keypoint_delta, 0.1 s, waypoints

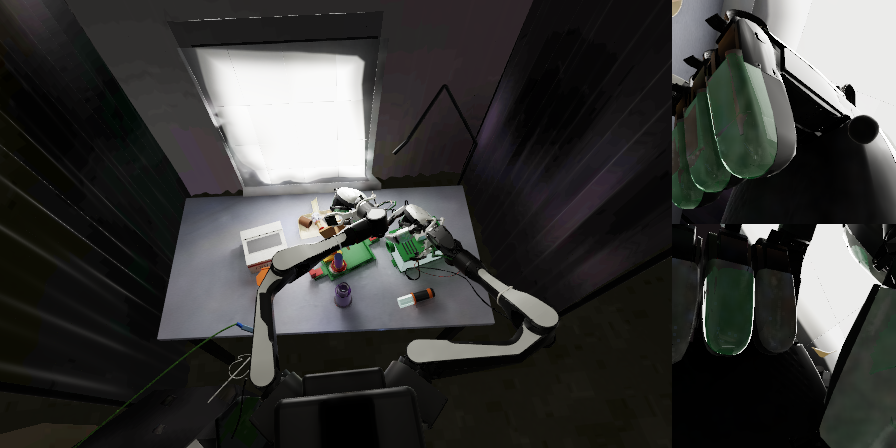R 151 1031 587, -99 7 9, -10 -14 -98, 40, tips 47 104 71, 48 39 74, 23 73 8, 36 71 -7, 49 71 -22. L 8 1068 647, 4 100 5, -37 -3 93, 6, tips 29 -89 73, 28 -54 75, 18 -73 13, 35 -70 1, 50 -70 -13. Camera 1280, -2 86 51, 100 2 0

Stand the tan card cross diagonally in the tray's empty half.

R514494510500519496504525484t500498500i500500500l500500500 L527515488490499499482501509t500500500i500500500m500500500
